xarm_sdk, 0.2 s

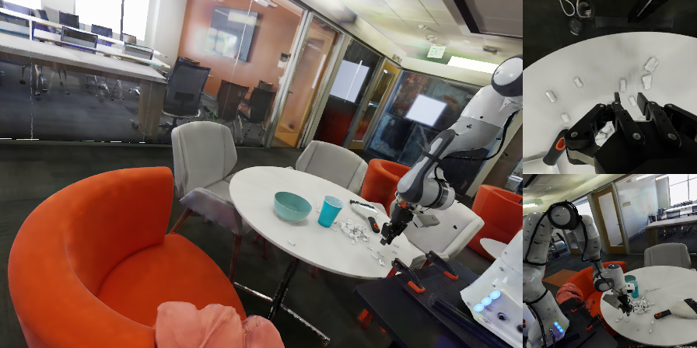R 377 -152 64, -1 0 -100, -1 100 0, 34. Camera -75 892 558, 75 -56 -37, -48 -83 30
arm.set_servo_cartesian([377.0, -152.2, 63.7, 180.0, -0.4, -179.6])
arm.set_gripper_position(332)

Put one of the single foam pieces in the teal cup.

arm.set_servo_cartesian([374.6, -153.8, 56.2, 179.9, -0.3, -179.5])
arm.set_gripper_position(325)
